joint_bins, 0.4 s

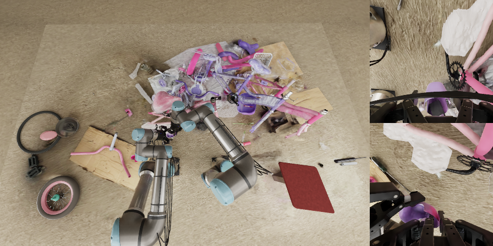R joints 119 -87 99 -85 -73 184, 268 164 238, -40 11 -91, 33 -91 -25, 12. L joints 87 -127 138 -109 -124 74, 258 201 235, 10 -56 -82, 98 18 0, 69. Camera 94 113 1248, 25 -3 -97, -3 -100 2

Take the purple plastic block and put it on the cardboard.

128 128 128 129 128 128 1 129 128 128 128 128 129 12
